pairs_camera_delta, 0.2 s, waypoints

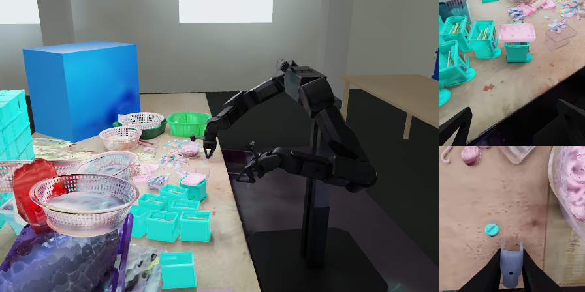R -60 51 2165, -14 93 33, -6 -34 94, 23. L 93 113 1637, -77 43 48, 37 -32 87, 99. Camera 823, 0 -94 -34

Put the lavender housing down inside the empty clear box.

R: position x=-4 y=-37 z=-13 rotation rx=+0.0 ry=-1.0 rz=+1.2 grip=-18 | L: position x=+0 y=+0 z=+0 rotation rx=+0.0 ry=-0.1 rz=+0.0 grip=-1
